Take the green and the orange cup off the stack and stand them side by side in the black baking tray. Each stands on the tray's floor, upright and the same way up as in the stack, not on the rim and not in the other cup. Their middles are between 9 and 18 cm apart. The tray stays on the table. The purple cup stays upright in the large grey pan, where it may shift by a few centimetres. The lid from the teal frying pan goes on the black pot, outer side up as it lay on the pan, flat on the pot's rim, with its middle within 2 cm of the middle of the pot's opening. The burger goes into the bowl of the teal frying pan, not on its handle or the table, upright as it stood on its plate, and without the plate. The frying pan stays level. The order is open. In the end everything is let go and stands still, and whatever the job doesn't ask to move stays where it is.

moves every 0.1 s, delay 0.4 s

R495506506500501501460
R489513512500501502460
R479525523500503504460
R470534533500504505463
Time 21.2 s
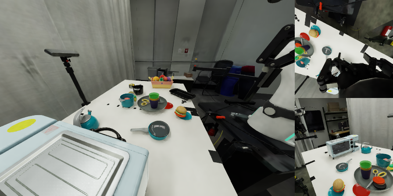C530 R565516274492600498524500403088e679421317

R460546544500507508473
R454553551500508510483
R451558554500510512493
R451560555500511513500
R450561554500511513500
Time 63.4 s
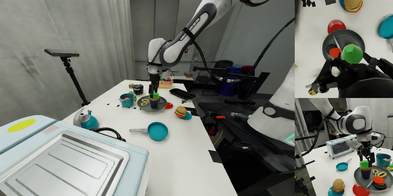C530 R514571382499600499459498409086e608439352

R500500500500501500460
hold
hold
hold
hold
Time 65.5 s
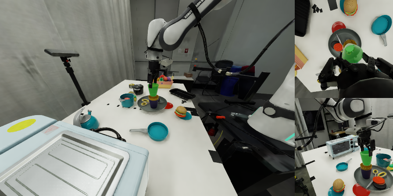C530 R512550384498600502455501410079e614432346

R586509528497498500490
R587512529
R587515528
R585516527
R583516526
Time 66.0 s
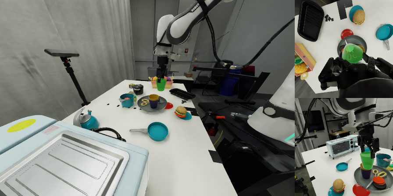C530 R530547395500600500456500410079e623427343

R581516526500497501490
R579517526500497501490
R578518526500497502490
R572520523499498502490
R566520521
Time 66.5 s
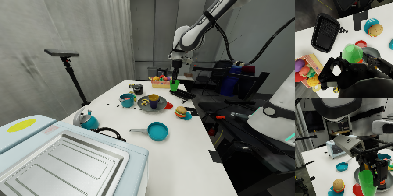C530 R560554410501600499455500411079e631423342

R553521516
R541523513499498502490
R527523507499498502490
R517522503499497502490
R508515499499497502490
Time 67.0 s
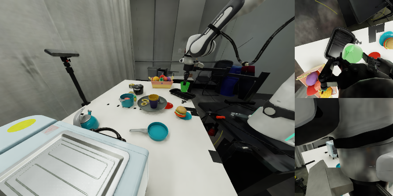C530 R588562423501600500455500410079e636423345

R504508497499498502490
R503503497
R503500497
R503500497
R503501497
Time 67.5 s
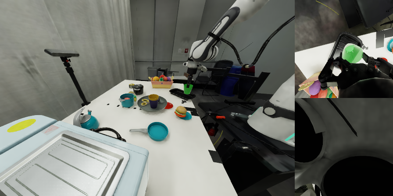C530 R596569426500600500456500410079e637425350

R503500497
R503500497
R503501497
R503501497
R503501497
R503501497
R503501497
R504510499
R505518500
R506524501
R507529501
R508533501498498500490
R508536500497498500490
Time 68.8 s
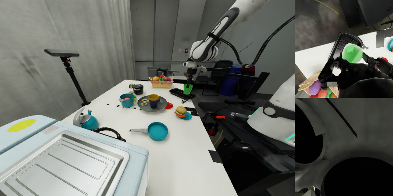C530 R596569427500600500456500410079e637425351

R509537500497498499490
R509540499496498499490
R510543498496498499490
R509544498496497499490
R510545497495497499490
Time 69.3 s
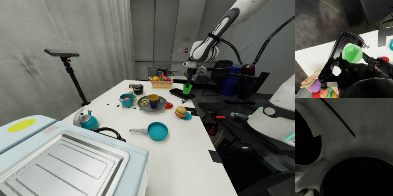C530 R595569428498600503455502410079e637425351

R510547497495497499490
R510546495495498499490
R511546494495498499490
R511546494494498499514
R511546493494498499510
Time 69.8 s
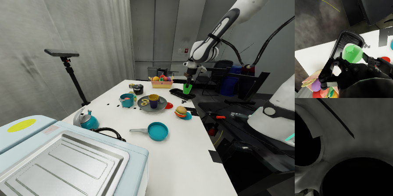C530 R595570428498600504455503411079e637425351

R511546493494498499510
R511546493494498499500
R511546493494498499500
R511546493494498499500
R511546493494498499500
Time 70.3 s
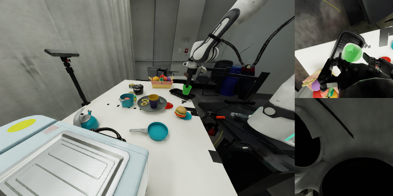C530 R595570429498600505455503411086e637425351

R511546493494498499500
R511546493494498499500
R511546493494498499500
R511546493494498499500
R511546493494498499500
R511546493494498499500
R511546493494498499500
R511546493494498498500
R511546493494498498500
R511546493494498499500
R511546493494498499500
R511546493494498499500
R511537493494498499500
R511527493494498499500
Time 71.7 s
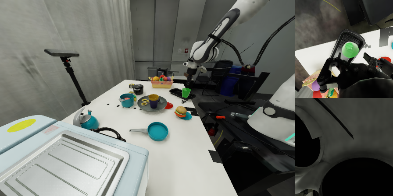C530 R595570429498600505456504410088e637425351

R511511493493498499500
R511495493493498499500
R507484492494498499500
R503475493496499499500
R486471486498502500500
R468470477499504501500
R449474465501509503500
R436480457502513504500
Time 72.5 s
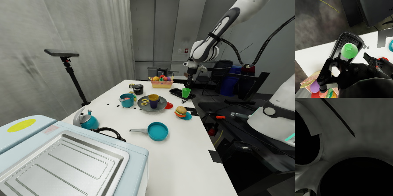C530 R597569428499600502457501410088e637425350

R429486451503518505500
R426491450505520506500
R427494451506523506500
R429497453507523506500
R429498455507524506500
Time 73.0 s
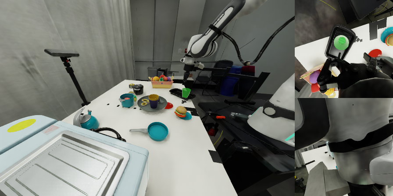C530 R581561421495600504450501413088e636423344

R428501457507524507500
R426504458506523507500
R423506461506523507500
R426509467505520506500
R430511471505518505500
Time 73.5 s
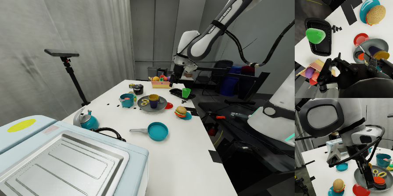C530 R552559403489598514429502430088e630423339

R441515479504514503500
R451517484503511501500
R465518492502508499500
R477519498502506499500e473517501
R487513504502504498500e481511499
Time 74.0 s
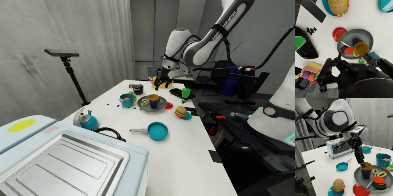C530 R525560387484596523414498449088e620427340

R494508505503503498500
R496503504502502499500
R498500503
R498499502
R499499501
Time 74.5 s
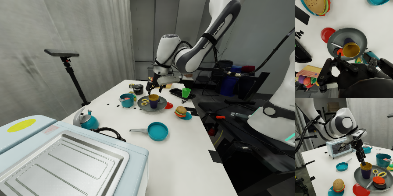C530 R514566382484595525411497454088e611432341

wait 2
R498504502
R497508503
R496512504
R496515504
R496515503
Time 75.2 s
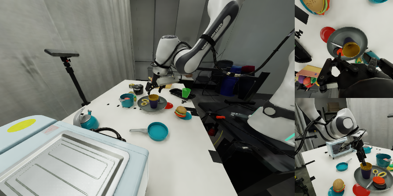C530 R513567383484595526411498455088e610433341

R496512503
R496510502
R496509502
R496508501
R496507501
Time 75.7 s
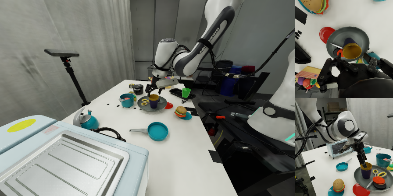C530 R513570384485595526410498455088e608434342

R497506501
R497504501
R498503501
R498502501
R498501501
